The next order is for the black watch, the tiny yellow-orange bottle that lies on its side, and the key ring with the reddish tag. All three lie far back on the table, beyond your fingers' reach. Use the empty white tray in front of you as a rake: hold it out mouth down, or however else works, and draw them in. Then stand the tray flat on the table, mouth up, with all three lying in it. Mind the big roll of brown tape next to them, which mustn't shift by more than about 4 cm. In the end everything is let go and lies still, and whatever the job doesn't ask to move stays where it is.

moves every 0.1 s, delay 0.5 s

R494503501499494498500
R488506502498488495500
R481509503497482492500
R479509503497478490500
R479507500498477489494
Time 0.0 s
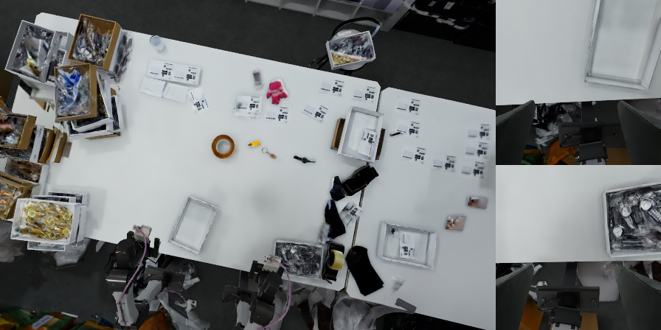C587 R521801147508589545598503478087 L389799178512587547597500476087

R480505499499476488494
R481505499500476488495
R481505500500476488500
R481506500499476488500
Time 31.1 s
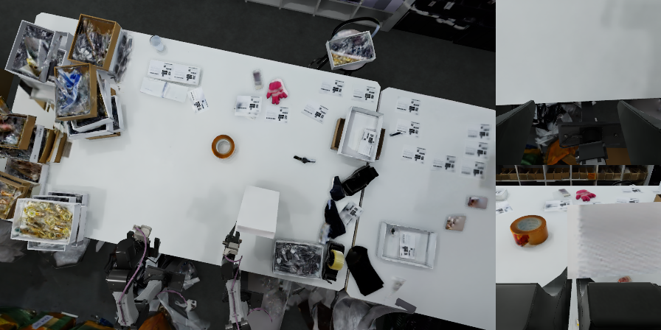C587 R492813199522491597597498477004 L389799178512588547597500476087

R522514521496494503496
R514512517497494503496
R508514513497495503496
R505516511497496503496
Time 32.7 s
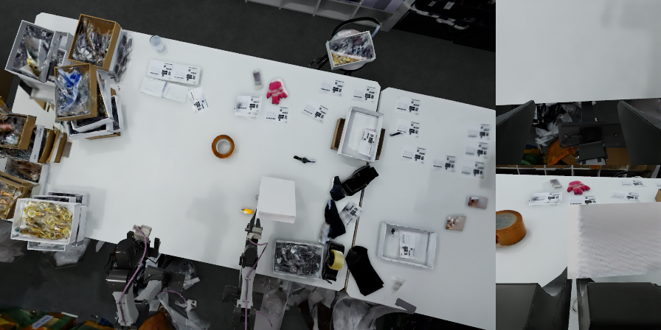C587 R513819211517496598599498483004 L389799178512588547597500476087

R502519501496500503496
R501517501497500502496
R500512500
R500505500
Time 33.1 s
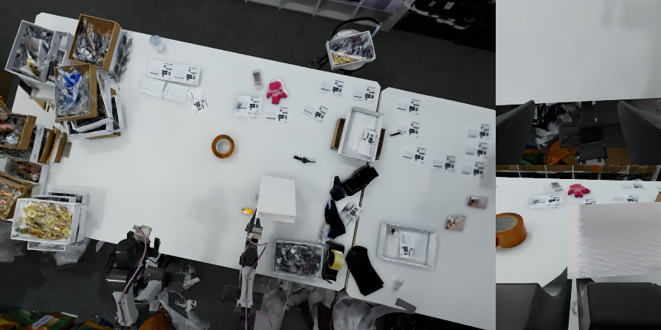C587 R513819211516495599599498484004 L389799178512588547597500476087

hold
hold
hold
hold
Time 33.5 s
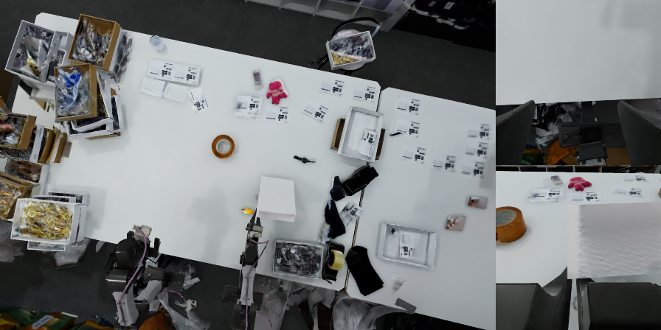C587 R513824211516499599599499484004 L389799178512588547597500476087

hold
hold
R500500495
R500501491499500501496
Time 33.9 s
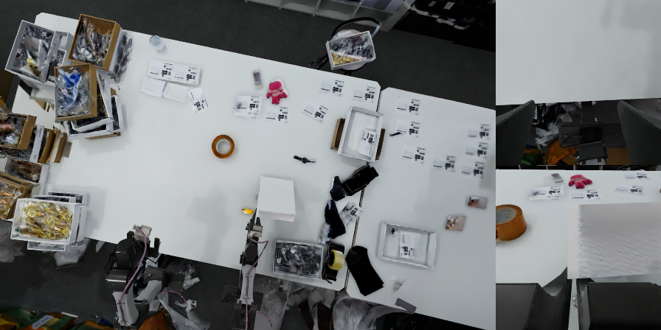C587 R513824211516498599599500484004 L389799178512588547597500476087

R499501484
R498494480
R495494472
R494494469499500501496
R493494465
R493494463
R492496462
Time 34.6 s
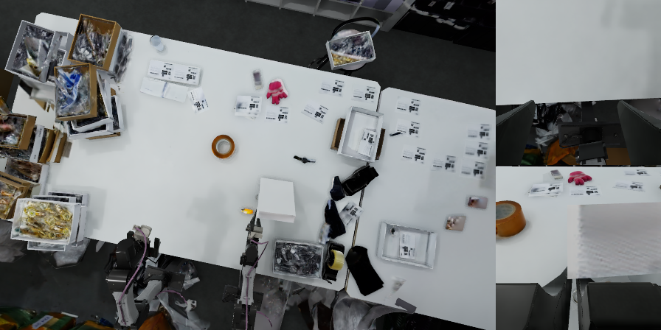C587 R513826208516500599599500484004 L389799178512588547597500476087

R492496462501500500496
R492497462
R492498462502500500496
R492498463503500499496
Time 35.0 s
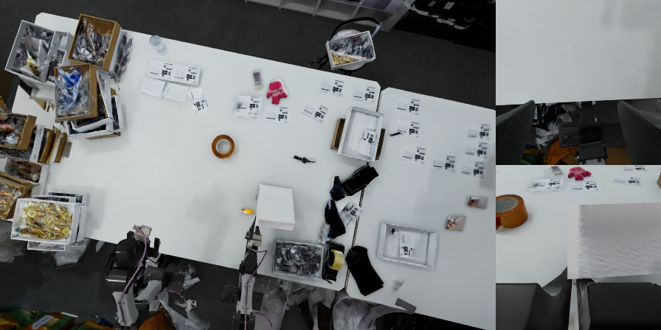C587 R512826197516501599599500484004 L389799178512588547597500476087

R493499466
R494498476
R494498480502500499496
R494498482503500499496
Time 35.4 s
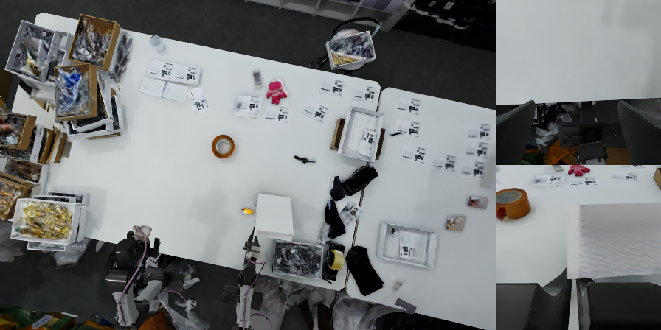C587 R510826184516500599599500484004 L389799178512588547597500476087

R494499483
R495498486
R496497491
R496497492
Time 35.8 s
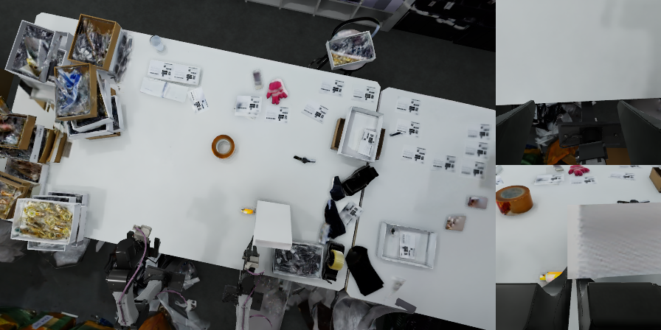C587 R509826175516498599599501484004 L389799178512588547597500476087

R496498491502500500496
R496499489
R496499489
R496498490
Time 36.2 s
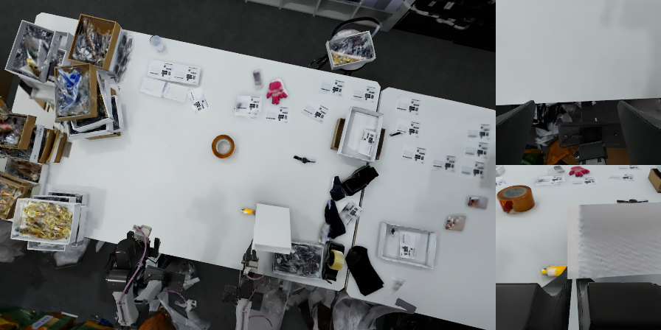C587 R508827171516496599599501484004 L389799178512588547597500476087

R497498494
R497498496
R497498498
R498498498
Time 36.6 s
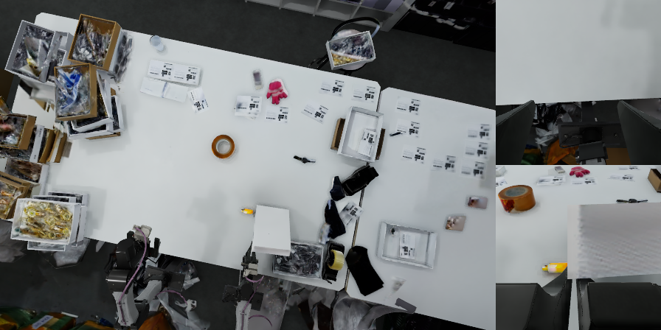C587 R508827168516495599599501484004 L389799178512588547597500476087

R498498498
R497498498
R498498499
hold
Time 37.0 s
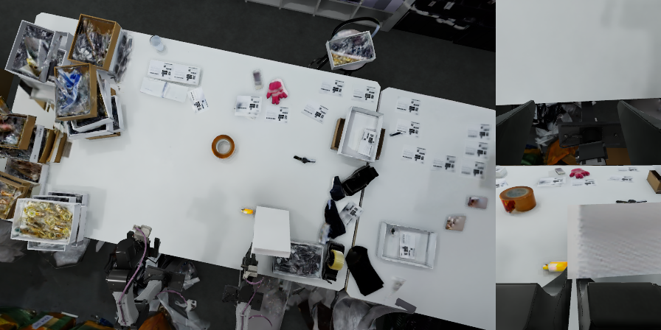C587 R508827167516495599599501484004 L389799178512588547597500476087

hold
hold
hold
hold
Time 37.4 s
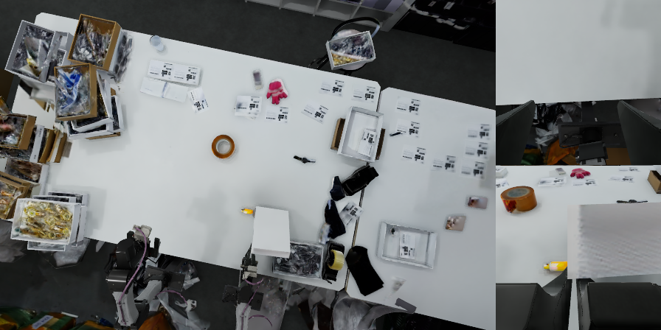C587 R507826167515495599599501485004 L389799178512588547597500476087

R502489511504499498496
R503478522507499497496
R509466534509499497496
R514451541510500497496
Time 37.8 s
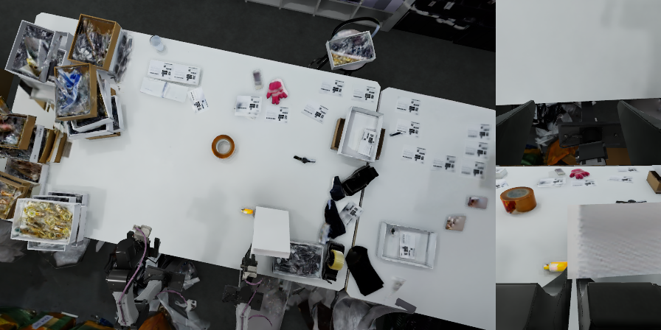C587 R507826167516495599599501484004 L389799178512588547597500476087

R518452543509500497496
R520462542507500498496
R521475541504500498496
R521481541502500498496
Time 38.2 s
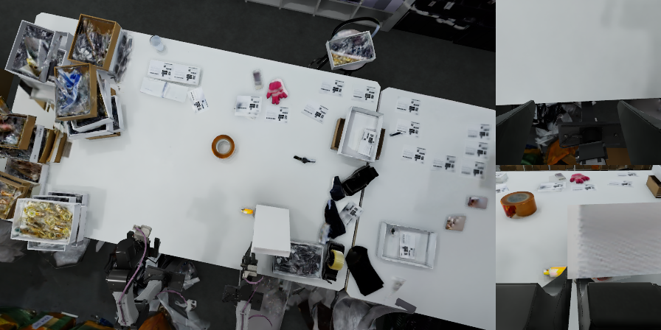C587 R508825171516492598599501484004 L389799178512588547597500476087

R522481542
R523482542503500499496
R516487530
R516490530
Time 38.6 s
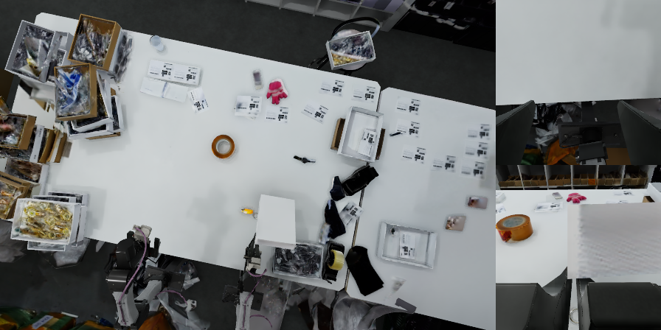C587 R514815186518486597598501482004 L389799178512588547597500476087

R520489534502500499496
R525489541
R519492529
R519493529
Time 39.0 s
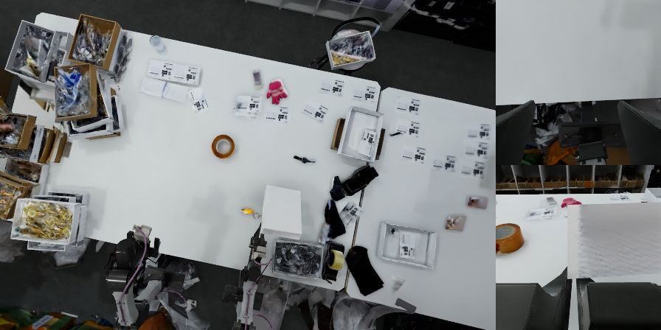C587 R520812197520486597598501480004 L389799178512588547597500476087

R521492534502499498496
R526493541
R519495529
R520496529501500499496
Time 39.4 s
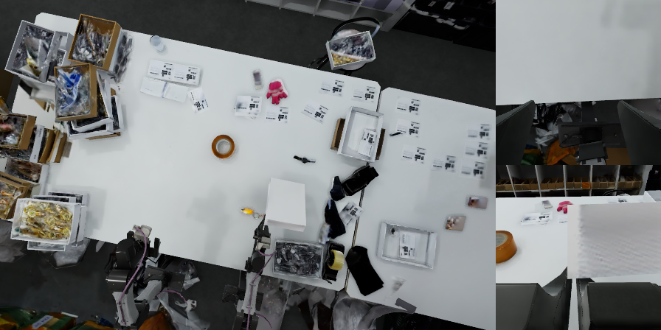C587 R525812207521486597598501479004 L389799178512588547597500476087

R522494533
R528493540502501498496
R522497528
R522498528
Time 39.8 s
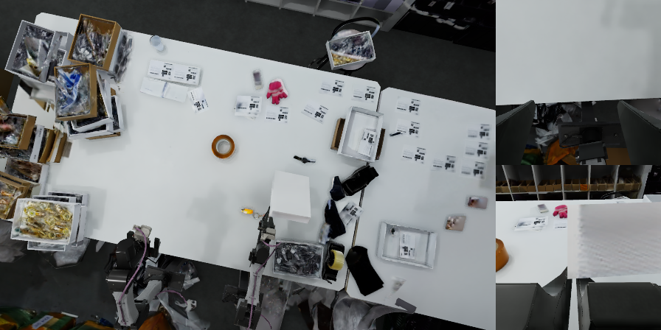C587 R530812217521486597598500479004 L389799178512588547597500476087

R525496532503500498496
R530495538503500498496
R524499526
R523503526502500498496
